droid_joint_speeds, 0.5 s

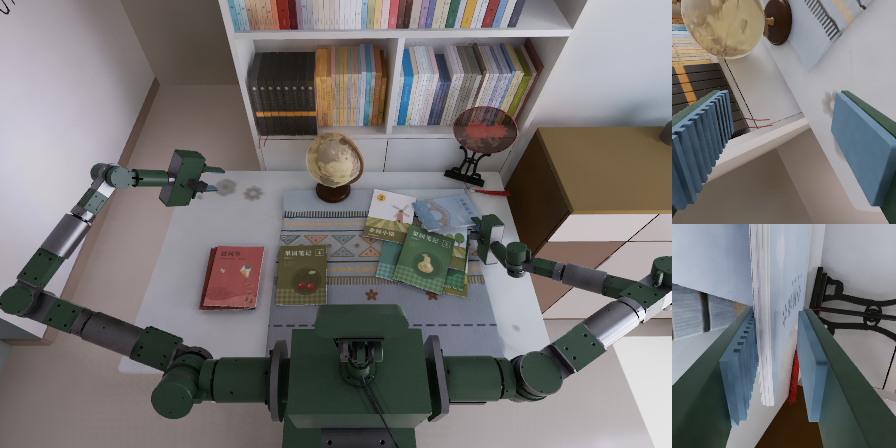R joints 4 29 -29 -113 2 42 10, 586 -455 49, 90 12 -43, 43 5 90, 21. L joints -47 24 31 -94 53 -55 -65, 568 401 318, 54 -54 -65, -46 46 -76, 55. Camera -191 36 1191, 56 1 -83, 0 -100 -1

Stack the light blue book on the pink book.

[0.00, -0.03, -0.01, -0.04, 0.00, 0.01, -0.02, 1.00, 0.00, 0.00, 0.00, 0.00, 0.00, 0.00, 0.00, 0.37]
